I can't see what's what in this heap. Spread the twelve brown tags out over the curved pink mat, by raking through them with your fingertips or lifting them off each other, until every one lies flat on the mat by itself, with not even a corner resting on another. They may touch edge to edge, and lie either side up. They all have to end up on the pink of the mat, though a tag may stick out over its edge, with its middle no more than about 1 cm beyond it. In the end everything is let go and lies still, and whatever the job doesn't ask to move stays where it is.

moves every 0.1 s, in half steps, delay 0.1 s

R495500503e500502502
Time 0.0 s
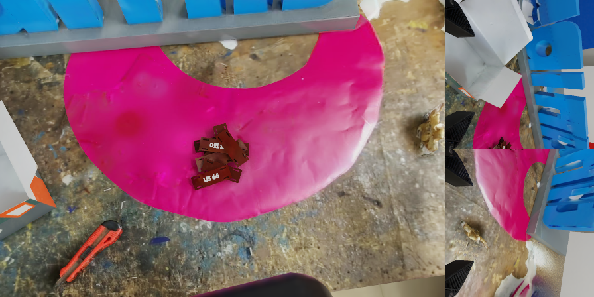C574 R601667298462557572588498548103e580650183 L381636266521558578597499475104e409646168

R486502514504494501500e498506510
R467502529508488503500e497514520
R451506543509484506500e495520532
R430504556514478504500e493526543
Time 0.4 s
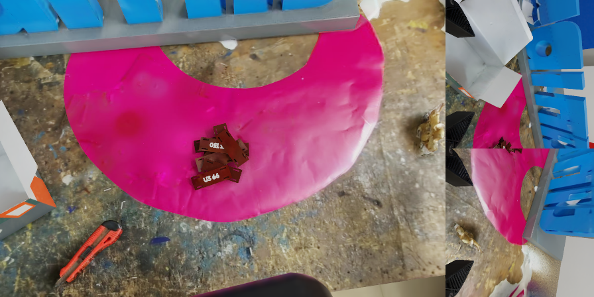C574 R595668303456554572584497554103e579652187 L381636266521558578597499475104e409646168

R411500565517472505500e492530553
R391496574521466505500e490530563
R372492577524462504500e488532573
R352486576526456502500e485530581
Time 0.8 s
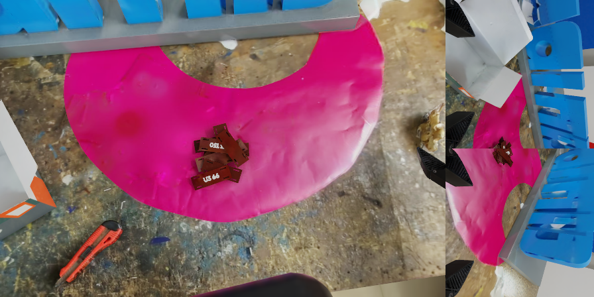C574 R574668317439543567570489571103e577658198 L381636266521558578597499475104e409646168

R335478573528450500500e486528591
R318472564531446499500e482522598
R306466550535442495500e480518602
R299464531538440490500e478510604
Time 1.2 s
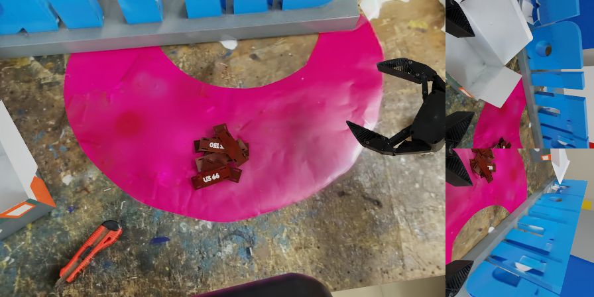C574 R539663329418531547539470587103e574662216 L381636266521558578597499475104e409646168

R296466512539438486500e477502606
R297470490541434482500e477494610
R308480470544432477500e475486609
R323494452545432473500e475478607
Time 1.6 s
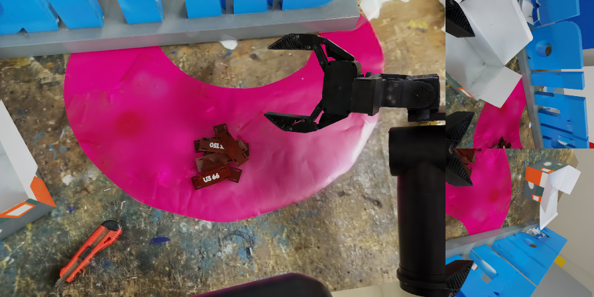C574 R498659327407534516493442581103e569661237 L381636266521558578597499475104e409646168

R344510439545432469500e476470603
R371530431548430465500e476464600
R402546430548432463500e477458596
R435564437547436459500e480452588
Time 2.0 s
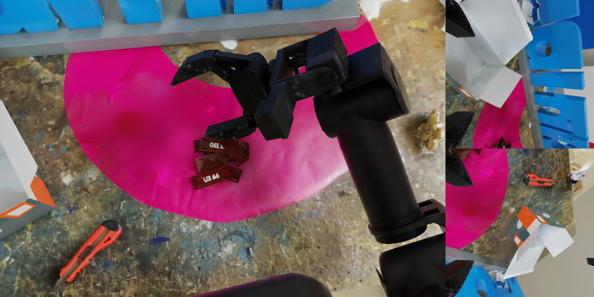C574 R471665313418555487445428543103e564655256 L381636266521558578597499475104e409646168

R468576448545438457500e483450580
R498582463545440457500e484446574
R525584482543444456500e485446567
R549580500539448456500e487446559
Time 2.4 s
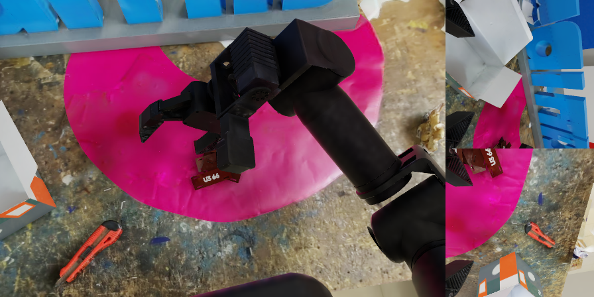C574 R469681304447582480417445491103e561645271 L381636266521558578597499475104e409646168

R565572514535454455500e488446553
R577562528533460457500e491450545
R581550537529464460500e494454540
R581538541524470465500e495458534
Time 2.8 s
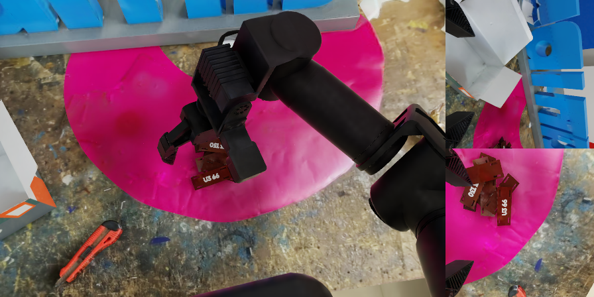C574 R483695308479597489414477455103e559636280 L381636266521558578597499475104e409646168

R574526542521474469500e496464526
R563518536516480474500e497470520
R546510528511486481500e498478514
R529504519506492489500e499486508
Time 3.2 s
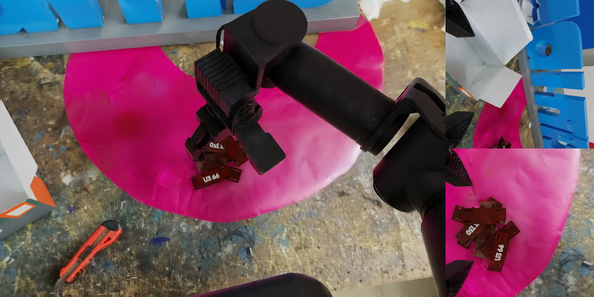C574 R495699314496600498419496441103e558631284 L381636266521558578597499475104e409646168

R515502510e499494504
R504500503
hold
hold
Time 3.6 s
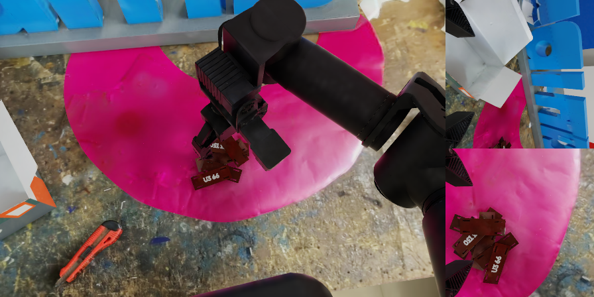C574 R498699316500600500420500439103e558629285 L381636266521558578597499475104e409646168

hold
R501502496503502496460
R502504490505504495460
R503508482505504493460
R505510483505502493460e519486507
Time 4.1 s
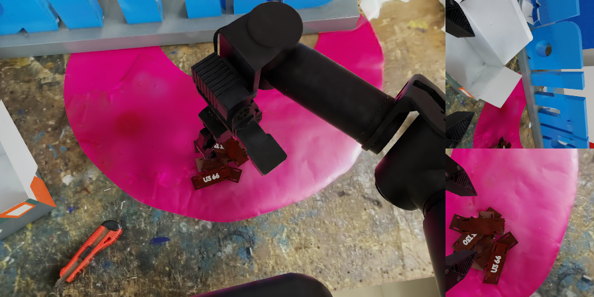C574 R498700314504600503419505442066e559629285 L381636266521558578597499475104e409646168

R502510486503502492473e516476515
R510504502507502491483
R502508500505502495493
R502514500
